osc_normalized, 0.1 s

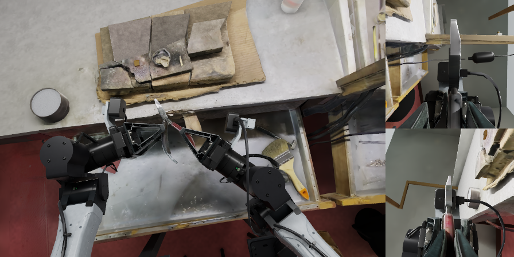R 369 5 340, 71 70 2, 7 -4 -100, 9. L 387 62 336, 20 -98 -2, -1 -2 100, 33. Camera 296 4 804, 17 -3 -98, -18 -98 0

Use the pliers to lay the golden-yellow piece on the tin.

[0.048, 0.039, -0.005, -0.007, 0.046, -0.042, 1.00, 0.016, 0.083, 0.021, 0.067, 0.148, 0.065, 0.32]
